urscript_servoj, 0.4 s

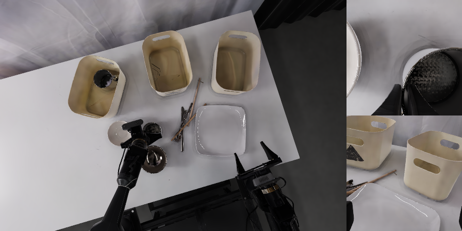R joints 0 0 1 -3 18 -3, 179 -277 178, 97 11 -24, 14 -98 12, 100. L joints -35 107 -70 8 42 -36, 352 106 77, 26 -2 -97, -3 -100 2, 6. Camera 338 -24 918, 7 -2 -100, -28 -96 0
servoj([0.0083, 0.0036, 0.0133, -0.0523, 0.3203, -0.0509]) # right
rq_move(0) # right
servoj([-0.6126, 1.8726, -1.2157, 0.1472, 0.7359, -0.6325]) # left
rq_move(240) # left

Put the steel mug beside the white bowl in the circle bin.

servoj([-0.6031, 1.8755, -1.2219, 0.1527, 0.7404, -0.6261]) # left
rq_move(255) # left
